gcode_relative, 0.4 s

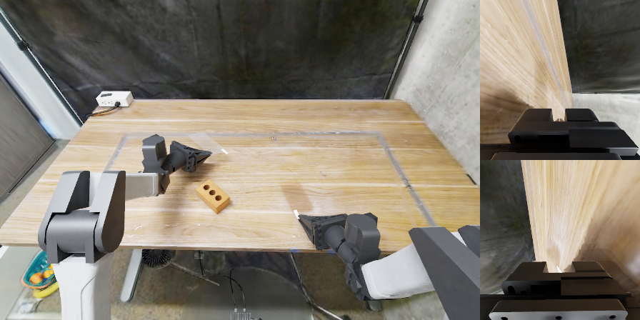R 380 -155 15, 85 24 -46, -45 -11 -89, 10. L 591 130 71, 81 -52 -28, 19 -22 96, 0. Camera 47 11 622, 68 2 -73, 1 -100 -1

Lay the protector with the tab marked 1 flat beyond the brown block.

T1 G91 G1 X-29.7 Y-8.6 Z32.6 A0.0 B0.3 C-0.5 S24.4
T2 G91 G1 X11.9 Y5.3 Z-35.6 A5.0 B7.3 C-1.3 S0.0
